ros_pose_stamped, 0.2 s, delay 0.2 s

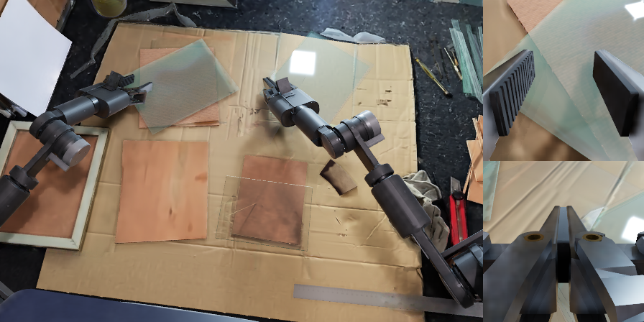R 728 -17 33, 74 43 -52, 51 -86 0, 0. L 687 305 27, 76 -25 -60, -31 -95 0, 45. Camera 49 -49 975, 43 6 -90, 14 -99 0
right_pose: {position: {x: 0.7277, y: -0.0172, z: 0.0334}, orientation: {x: -0.840, y: -0.229, z: -0.475, w: 0.128}}
right_gripper: {position: 0.0000}
left_pose: {position: {x: 0.6868, y: 0.3046, z: 0.0270}, orientation: {x: 0.882, y: -0.137, z: 0.444, w: 0.071}}
left_gripper: {position: 0.0447}

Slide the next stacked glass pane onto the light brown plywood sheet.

right_pose: {position: {x: 0.7144, y: 0.0048, z: 0.0324}, orientation: {x: -0.836, y: -0.240, z: -0.474, w: 0.135}}
left_pose: {position: {x: 0.6869, y: 0.3044, z: 0.0271}, orientation: {x: 0.882, y: -0.137, z: 0.444, w: 0.071}}
left_gripper: {position: 0.0465}
